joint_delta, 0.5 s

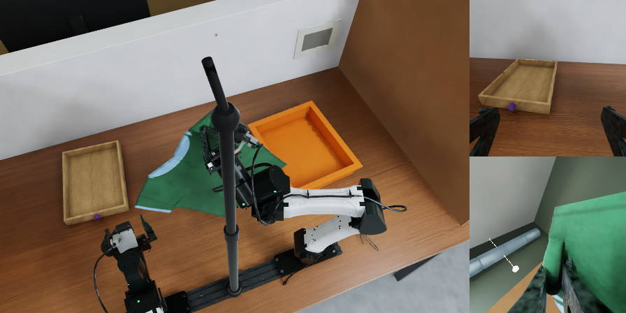R joints 68 63 57 48 40 27, 216 -13 545, 81 27 51, 58 -36 -73, 11. L joints 2 0 0 -5 0 -3, 242 257 165, 99 4 -11, 5 -100 4, 101. Camera -263 95 1187, 51 -19 -84, -35 -94 0

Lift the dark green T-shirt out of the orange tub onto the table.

R500500500500500500489
